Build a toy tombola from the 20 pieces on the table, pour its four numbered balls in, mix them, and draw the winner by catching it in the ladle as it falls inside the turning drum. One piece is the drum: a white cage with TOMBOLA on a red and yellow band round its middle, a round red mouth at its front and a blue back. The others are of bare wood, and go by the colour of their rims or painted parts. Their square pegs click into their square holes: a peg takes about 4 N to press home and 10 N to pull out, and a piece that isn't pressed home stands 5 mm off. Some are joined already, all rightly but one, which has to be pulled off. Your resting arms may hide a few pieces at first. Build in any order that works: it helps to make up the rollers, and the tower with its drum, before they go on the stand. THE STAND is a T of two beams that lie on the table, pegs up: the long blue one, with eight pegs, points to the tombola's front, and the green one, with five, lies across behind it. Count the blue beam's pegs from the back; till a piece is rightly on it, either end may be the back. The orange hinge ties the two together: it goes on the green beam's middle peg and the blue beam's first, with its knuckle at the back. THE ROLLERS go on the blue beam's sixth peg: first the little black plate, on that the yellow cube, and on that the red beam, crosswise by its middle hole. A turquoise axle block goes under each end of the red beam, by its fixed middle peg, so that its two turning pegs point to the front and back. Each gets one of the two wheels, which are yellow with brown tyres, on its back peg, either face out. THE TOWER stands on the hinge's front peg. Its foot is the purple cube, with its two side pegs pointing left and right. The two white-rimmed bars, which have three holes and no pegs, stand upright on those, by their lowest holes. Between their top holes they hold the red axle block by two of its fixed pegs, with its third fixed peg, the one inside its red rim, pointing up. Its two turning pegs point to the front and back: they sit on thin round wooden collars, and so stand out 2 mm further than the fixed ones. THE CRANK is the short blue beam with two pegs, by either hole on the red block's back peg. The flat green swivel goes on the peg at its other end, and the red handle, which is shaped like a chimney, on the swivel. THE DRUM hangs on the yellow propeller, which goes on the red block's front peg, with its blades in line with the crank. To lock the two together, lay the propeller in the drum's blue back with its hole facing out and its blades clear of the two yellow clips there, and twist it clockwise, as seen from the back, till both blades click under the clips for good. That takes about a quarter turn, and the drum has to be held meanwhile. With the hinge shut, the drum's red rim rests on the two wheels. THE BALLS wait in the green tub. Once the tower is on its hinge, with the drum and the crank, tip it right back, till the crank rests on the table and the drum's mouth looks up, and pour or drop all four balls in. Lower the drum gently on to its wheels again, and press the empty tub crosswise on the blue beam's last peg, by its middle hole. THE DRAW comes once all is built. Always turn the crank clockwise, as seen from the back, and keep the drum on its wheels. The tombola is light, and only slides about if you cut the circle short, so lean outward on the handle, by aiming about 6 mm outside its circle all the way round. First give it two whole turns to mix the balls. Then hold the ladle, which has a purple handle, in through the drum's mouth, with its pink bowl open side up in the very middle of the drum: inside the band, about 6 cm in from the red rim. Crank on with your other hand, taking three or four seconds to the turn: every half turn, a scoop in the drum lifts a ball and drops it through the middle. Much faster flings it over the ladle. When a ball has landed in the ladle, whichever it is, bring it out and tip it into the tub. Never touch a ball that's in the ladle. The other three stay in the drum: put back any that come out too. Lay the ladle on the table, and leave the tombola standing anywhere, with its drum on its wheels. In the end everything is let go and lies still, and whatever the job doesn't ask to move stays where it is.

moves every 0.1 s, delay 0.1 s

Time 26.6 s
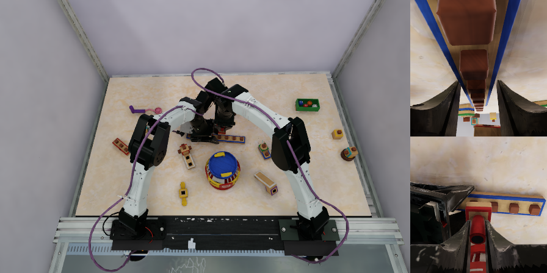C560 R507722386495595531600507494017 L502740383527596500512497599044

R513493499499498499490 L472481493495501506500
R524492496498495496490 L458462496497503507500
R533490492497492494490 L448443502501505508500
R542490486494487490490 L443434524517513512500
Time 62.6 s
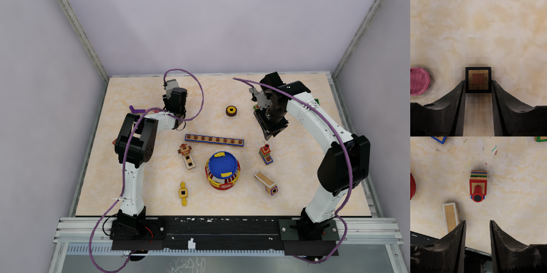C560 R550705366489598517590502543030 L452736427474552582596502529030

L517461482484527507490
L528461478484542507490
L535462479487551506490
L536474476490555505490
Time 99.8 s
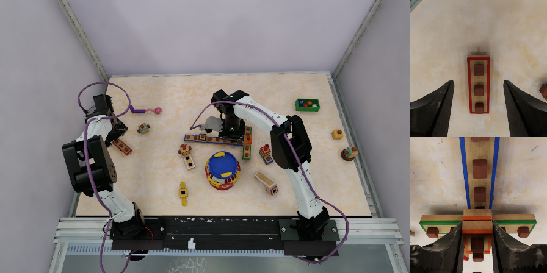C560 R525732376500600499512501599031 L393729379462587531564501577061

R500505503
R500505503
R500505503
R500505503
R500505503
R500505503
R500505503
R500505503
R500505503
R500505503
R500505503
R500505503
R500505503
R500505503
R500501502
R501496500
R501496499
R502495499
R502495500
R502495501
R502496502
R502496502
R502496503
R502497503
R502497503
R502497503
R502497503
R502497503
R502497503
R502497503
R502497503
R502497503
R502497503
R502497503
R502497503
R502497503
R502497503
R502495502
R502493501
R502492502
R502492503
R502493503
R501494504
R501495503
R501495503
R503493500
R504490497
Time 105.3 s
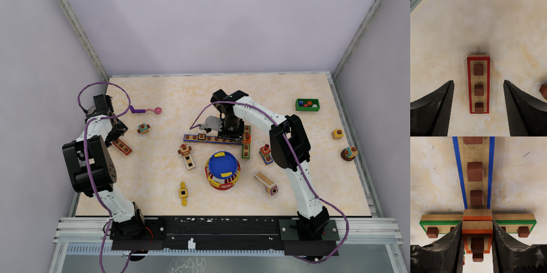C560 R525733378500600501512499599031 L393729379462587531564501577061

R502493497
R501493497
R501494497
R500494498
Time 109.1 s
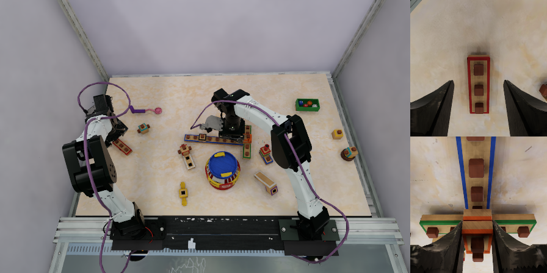C560 R525732377500600500511500599031 L393729379462587531564501577061

hold
R500498500
R500498500
R500498500
R500498500
R500498500
R500498500
R500498500
R500498500
R499508499
R498518498499500500490
R499521496497500500490
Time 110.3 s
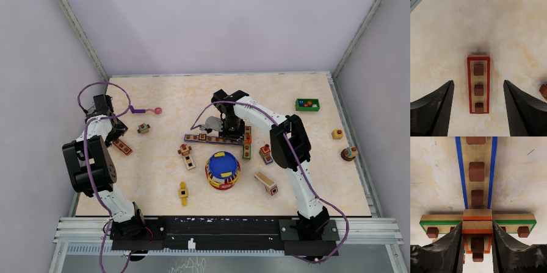C560 R525733377500600499511501599031 L393729379462587531564501577061

R500523495496500499490
R500521495496500499490
R500520494496500499490
R500518494496500499490
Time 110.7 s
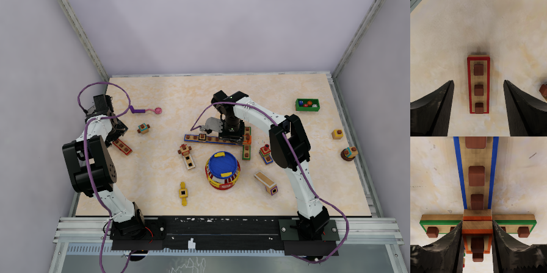C560 R525735377500600499511501599031 L393729379462587531564501577061

R501518493496500499490
R501510495497500499490
R502503497499500499490
R502500498
R501498499500500499490
R501498499
R501498500
R501498501
R501498501
R500498501
R500498501
R500498501
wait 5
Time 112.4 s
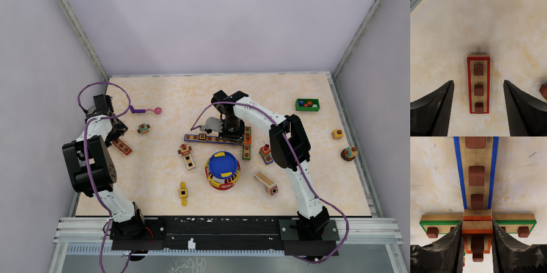C560 R525734377500600499511501599031 L393729379462587531564501577061

hold
hold
R502506498499500498490
R502512495498500496490
R501517495497501494490
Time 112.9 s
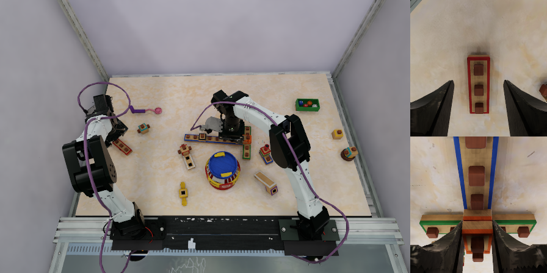C560 R525735377501600499511501599031 L393729379462587531564501577061

R499520495497501493490
R495522497499501495490
R492524498502500498490
R493524495501500503490
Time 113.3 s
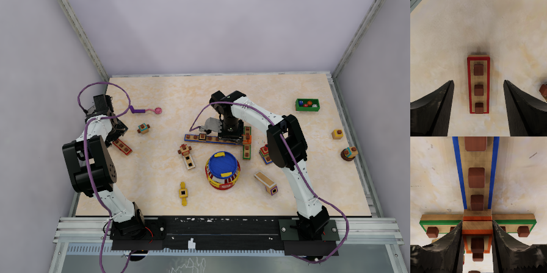C560 R525735377504600499511501599031 L393729379462587531564501577061

R493524493499499507490
R498523489494499509490
R502522484489499509490
R502521487487500504490
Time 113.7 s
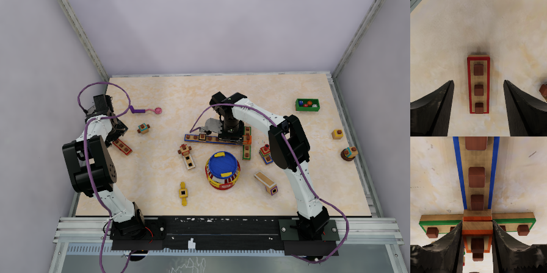C560 R525735377502600501510498599032 L393729379462587531564501577061

R503521490487501500490
R499521493492501499490
R496522496498501501490
R498513495500500501490
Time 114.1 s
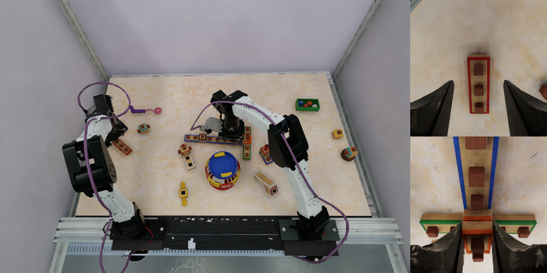C560 R525735377502600498510502599031 L393729379462587531564501577061

R500504495
R500500497501500501490
R500497499
R500497499
R500497498
R500497498
R500497499
R500497498
R500497499
R500498498
R500497498
R500498499
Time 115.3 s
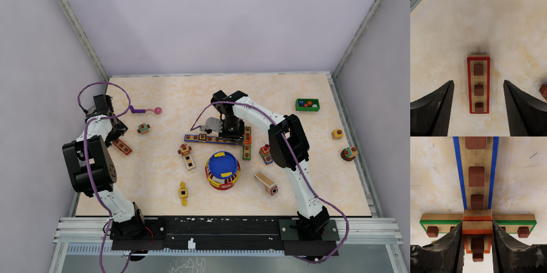C560 R525735377501600498510501599031 L393729379462587531564501577061

R500498499
R500498499
R500498499
R500498499
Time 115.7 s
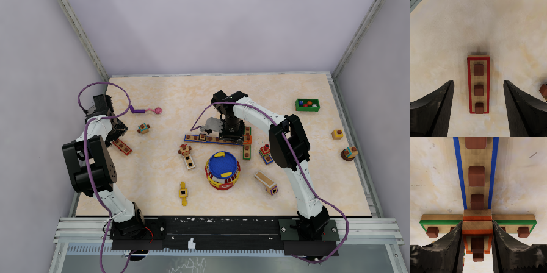C560 R526735377501600499510501599031 L393729379462587531564501577061

R500498499 L499502503501500500500
R500498499 L497505506503500501500
R500498499 L496511508503500501500
R500498499 L494517508503500501500
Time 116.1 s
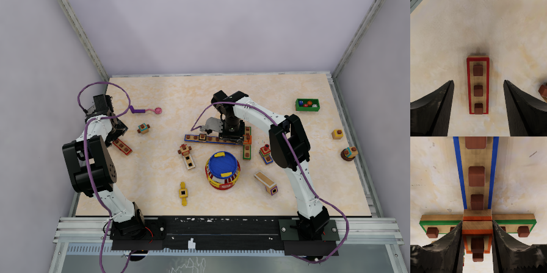C560 R526734377501600499510501599031 L393729380461586532564500577061

L495525504
L496529499499500499500
L496524497498499499500
L496518496
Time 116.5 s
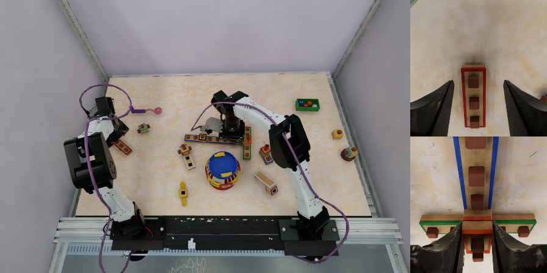C560 R526734377501600499510501599031 L392734381461586533564499577061

L497512496499500499483
L497509495499500499483
L498508495498500499481
L498508495498500499493
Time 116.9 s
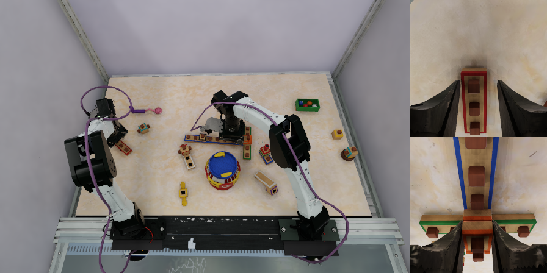C560 R526734377501600499510501599031 L392736381461586533563499577044

L498507495498500500495
L498507495
L498507495
L499505496
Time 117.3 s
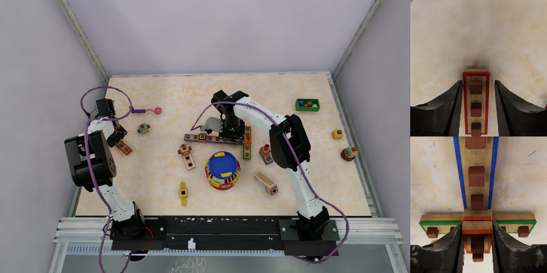C560 R526734377500600499510501599031 L392737381461587532563500577039

L499503498500500500478
L500500500500500500478
L500499501501500500484
L500499500500500500487
